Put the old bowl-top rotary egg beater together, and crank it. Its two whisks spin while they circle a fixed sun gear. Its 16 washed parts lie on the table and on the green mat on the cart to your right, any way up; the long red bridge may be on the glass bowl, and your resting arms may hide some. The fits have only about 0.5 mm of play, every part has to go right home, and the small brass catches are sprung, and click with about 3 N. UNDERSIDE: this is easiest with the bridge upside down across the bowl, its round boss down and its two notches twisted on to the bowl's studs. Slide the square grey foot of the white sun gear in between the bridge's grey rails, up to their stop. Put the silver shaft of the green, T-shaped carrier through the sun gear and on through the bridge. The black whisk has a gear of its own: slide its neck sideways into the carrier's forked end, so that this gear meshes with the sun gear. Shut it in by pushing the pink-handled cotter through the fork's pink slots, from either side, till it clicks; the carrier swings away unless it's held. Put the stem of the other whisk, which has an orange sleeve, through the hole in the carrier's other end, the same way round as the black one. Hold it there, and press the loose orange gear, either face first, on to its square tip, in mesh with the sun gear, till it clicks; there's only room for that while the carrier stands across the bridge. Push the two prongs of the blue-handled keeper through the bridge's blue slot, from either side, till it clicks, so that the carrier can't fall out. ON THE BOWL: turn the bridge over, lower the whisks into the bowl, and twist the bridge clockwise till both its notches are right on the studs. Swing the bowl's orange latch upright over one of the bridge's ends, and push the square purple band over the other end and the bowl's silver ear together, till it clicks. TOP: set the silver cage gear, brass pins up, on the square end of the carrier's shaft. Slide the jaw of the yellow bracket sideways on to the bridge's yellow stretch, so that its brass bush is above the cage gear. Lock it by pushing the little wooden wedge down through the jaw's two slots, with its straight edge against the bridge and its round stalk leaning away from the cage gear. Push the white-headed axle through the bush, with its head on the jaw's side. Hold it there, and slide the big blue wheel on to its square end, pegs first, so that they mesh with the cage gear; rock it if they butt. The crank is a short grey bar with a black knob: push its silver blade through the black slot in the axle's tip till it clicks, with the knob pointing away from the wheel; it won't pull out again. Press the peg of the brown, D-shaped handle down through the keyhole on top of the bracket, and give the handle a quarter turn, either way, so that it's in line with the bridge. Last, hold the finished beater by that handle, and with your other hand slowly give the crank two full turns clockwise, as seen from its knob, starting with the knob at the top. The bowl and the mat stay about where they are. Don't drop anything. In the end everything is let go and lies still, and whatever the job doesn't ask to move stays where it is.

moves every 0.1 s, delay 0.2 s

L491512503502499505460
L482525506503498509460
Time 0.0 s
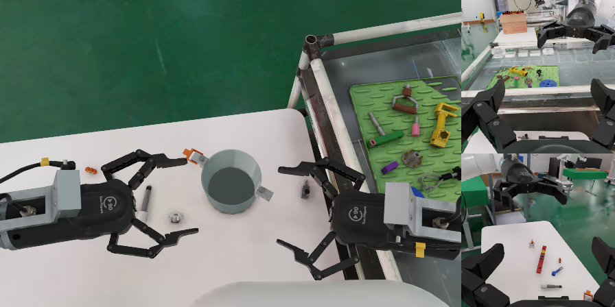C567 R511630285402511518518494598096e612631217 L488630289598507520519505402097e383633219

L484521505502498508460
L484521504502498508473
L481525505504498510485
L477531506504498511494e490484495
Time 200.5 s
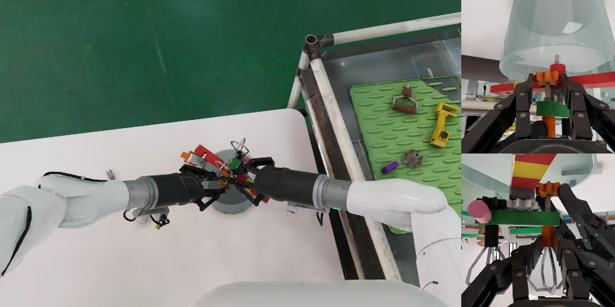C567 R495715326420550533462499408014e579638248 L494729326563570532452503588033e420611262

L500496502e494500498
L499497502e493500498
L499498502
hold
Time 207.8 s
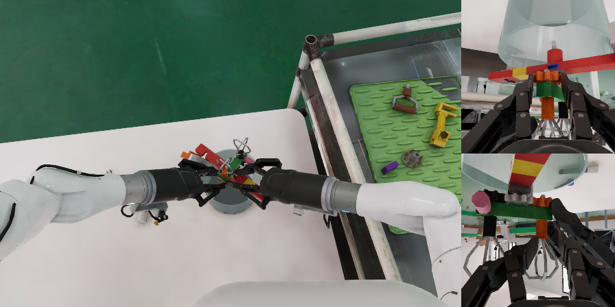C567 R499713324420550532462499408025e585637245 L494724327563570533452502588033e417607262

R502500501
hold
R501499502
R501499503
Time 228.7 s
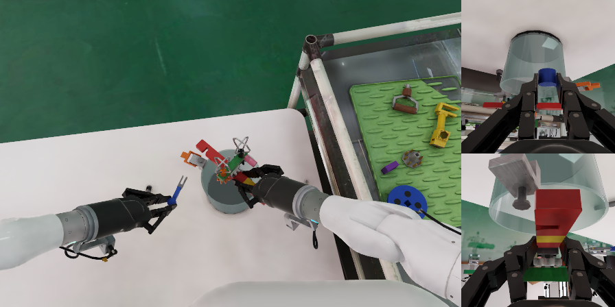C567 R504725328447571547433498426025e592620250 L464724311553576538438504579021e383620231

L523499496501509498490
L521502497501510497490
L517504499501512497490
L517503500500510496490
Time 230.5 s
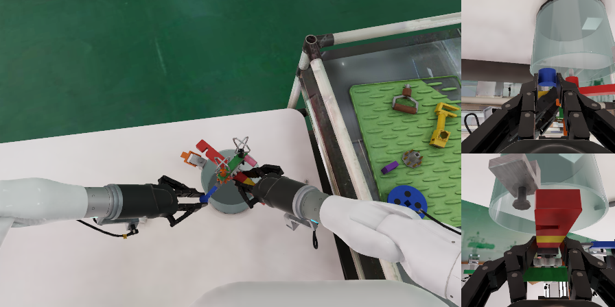C567 R504725328447571547433498426025e592620250 L482723313568570523467502594021e398629243

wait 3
L502501501
L503501501500501501490
L504500502
L503501502
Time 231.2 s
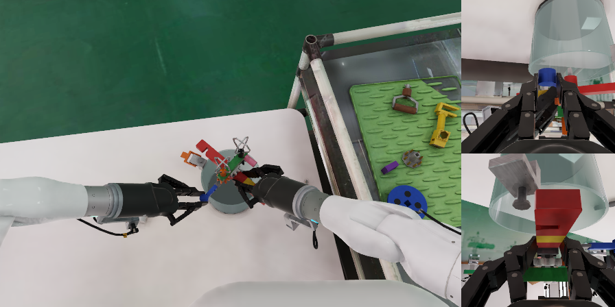C567 R504725328447571547433498426025e592620250 L482723314568570523467501594021e399628244

L501503501
L501502500
hold
hold
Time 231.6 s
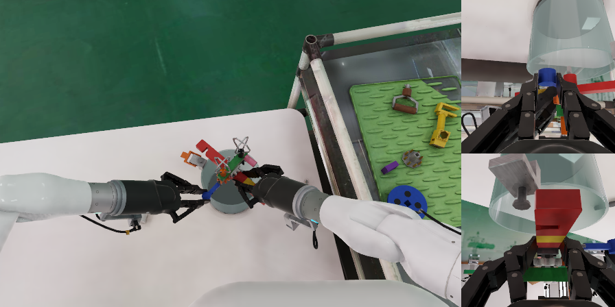C567 R504725328447571547433498426025e592620250 L484723315567570522467501595021e400628245

L500502499
hold
hold
hold
hold
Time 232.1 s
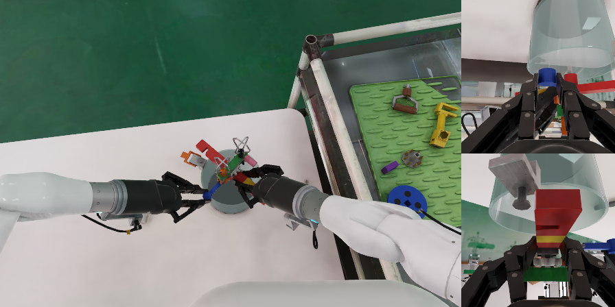C567 R504725328447571547433498426025e592620250 L484723315567570522468501595021e400628245

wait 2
L500500501
hold
L501500501
hold
L502500502
L502499502
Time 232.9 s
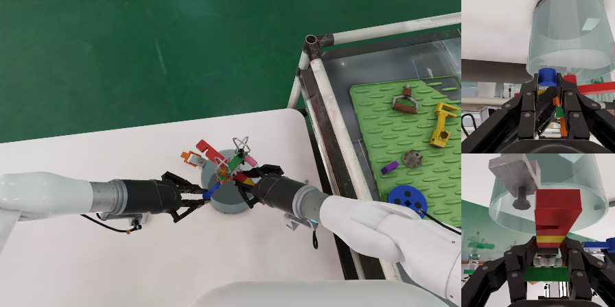C567 R504725328447571547433498426025e592620250 L484723315567571522467501595021e401628246

L503499503
L503499503
L503498503
L502498503
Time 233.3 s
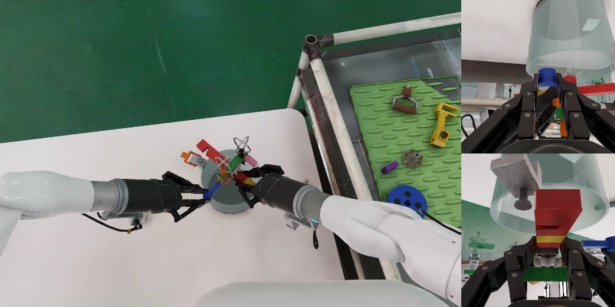C567 R504725329447571547432499426025e592620250 L484724316567571522468502595021e402628246

R498500499 L502498502
L502498502
L502498502
L501498502
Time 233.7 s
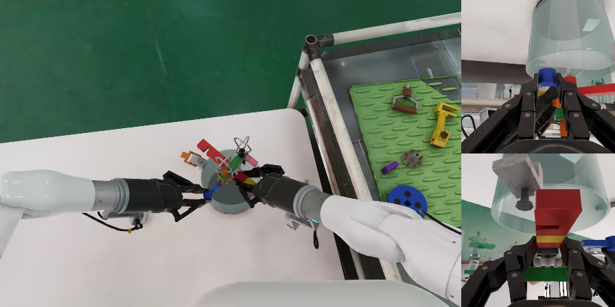C567 R504725329447571547432499426025e592620250 L484724316567571522468502595021e402628246

L501498502
L501498502
L501498502
L501498502
L501498502
L501498502
L501498501
L501498501
L501498501
L501498501
L501498501
L501497500
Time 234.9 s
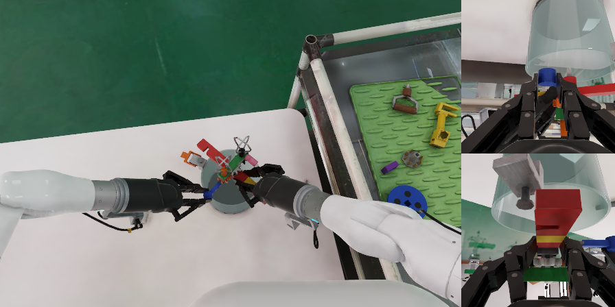C567 R504725329447571547432499426025e592620250 L484724316567571522468501595021e402628246

L501497500
L500498501
hold
hold
hold
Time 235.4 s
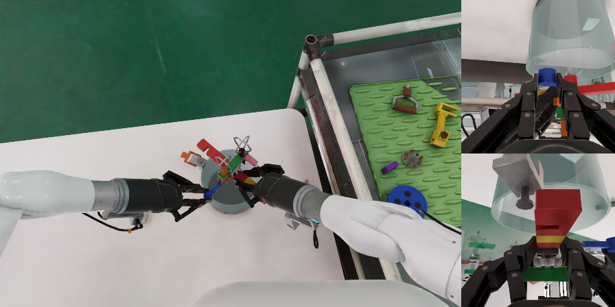C567 R504725329447571547432499426025e592620250 L485723316567571522468501595021e402628246

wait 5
L500498501
L500498501
L500498501
L500497501
L500497501
hold
R502502500
R502502500
R502501500
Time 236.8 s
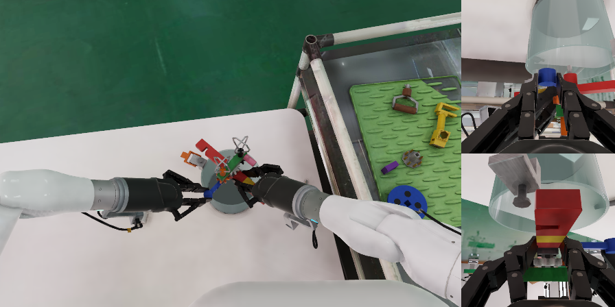C567 R503725329447571547433499426025e592620250 L485722316567571522468501595021e401628246

R502501500
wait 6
L501501500
L502501501
L502502502
L502502502
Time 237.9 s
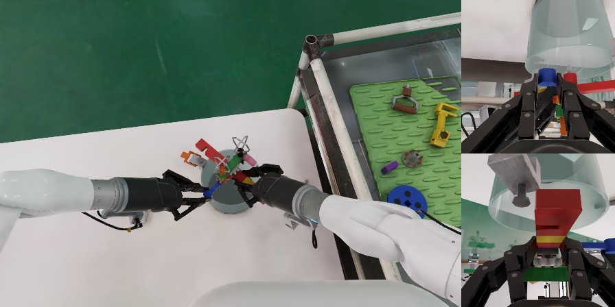C567 R503725329447571547433499426025e592620250 L485722316567571522468501595021e401628246

L503501503
L504500506
L505500506
L505500506
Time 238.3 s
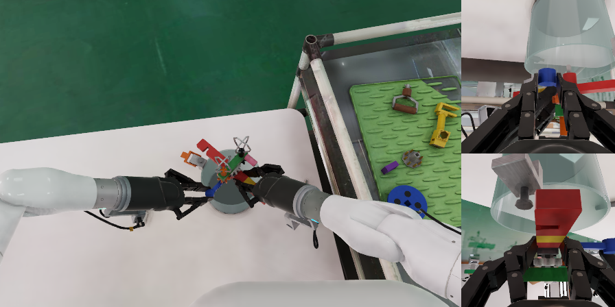C567 R504725329447571547432499426025e592620250 L486723317567571522468501595021e403628247

L505501506
L505501506
L505500505
L504500505
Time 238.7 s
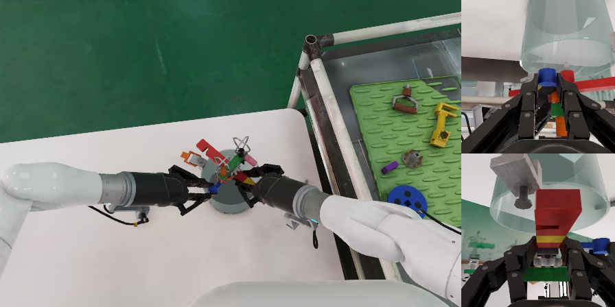C567 R504725329447571547432499426025e592620250 L488723319567571522468501595021e406628249

L505501505
L505501506
L503500503
hold
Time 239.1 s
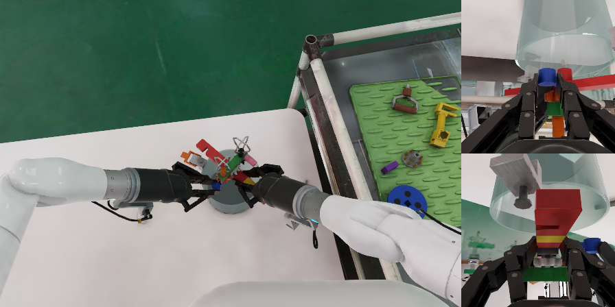C567 R504725329447571547432499426025e592620250 L490723321567571522468501595021e409628251

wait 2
L501500502
L501500503
L502500503
L501500502
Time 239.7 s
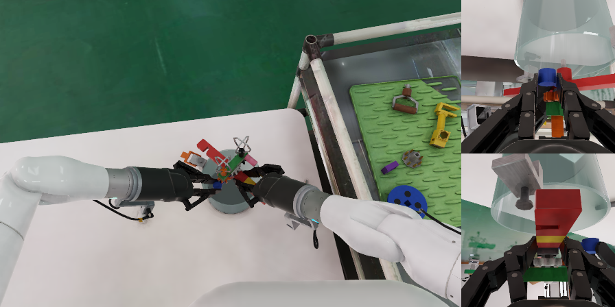C567 R504725329447571547432499426025e592620250 L490723322567571522468501595021e410628252

R498500499 L500500502
R498500499 L500500502
R498500499 L500499502
R498499499 L500500502
R498499499 L500500502
R498500499 L500499502
R498500499 L500500502500500501514
R498500499 L500500502500500501512
R498500499 L500500502501500500510
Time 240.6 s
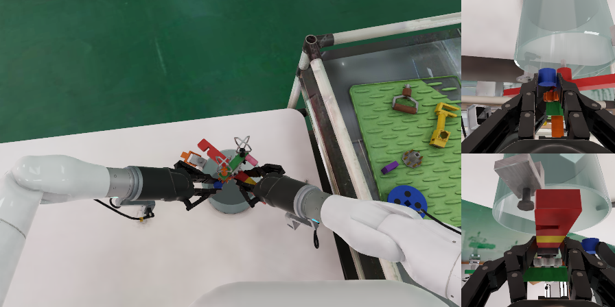C567 R504725329448571547432499426025e592620250 L491723322567571521468502595022e411628252

L498503497
L499503497
L499503498
L499503498
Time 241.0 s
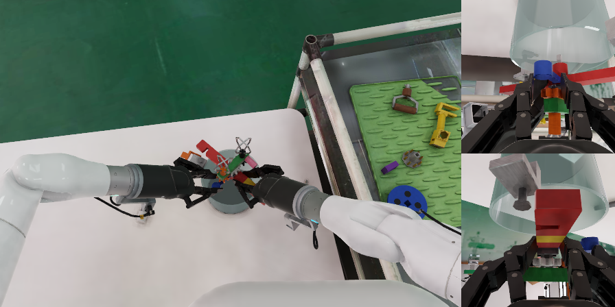C567 R504725328447571547433498426025e592620250 L491722323567571523468500595032e411628252

L495498497
L491493496
L488490496
L487489497
